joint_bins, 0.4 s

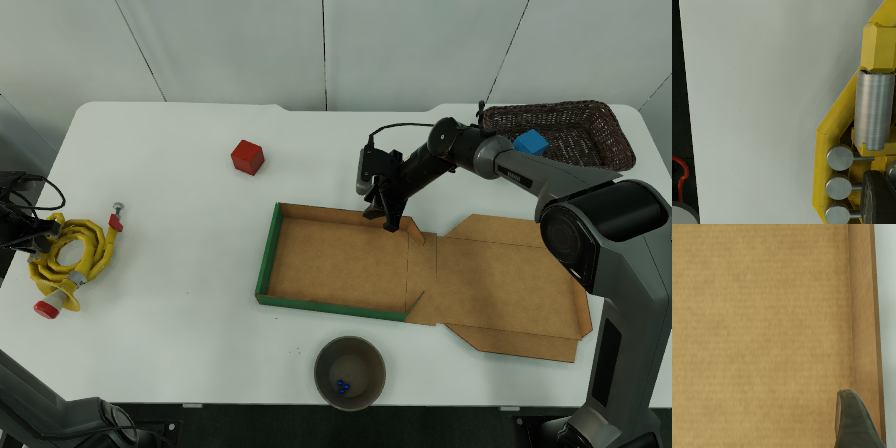R joints 21 125 -87 34 48 -84, 405 -55 87, 5 49 -87, 99 -13 -2, 29. L joints 39 124 -88 -6 58 42, 336 558 77, 4 -4 -100, 1 -100 4, 14. Camera -1 17 750, 49 -1 -87, -2 -100 0

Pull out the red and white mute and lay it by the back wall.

128 128 128 128 128 128 77 128 129 128 127 126 128 0
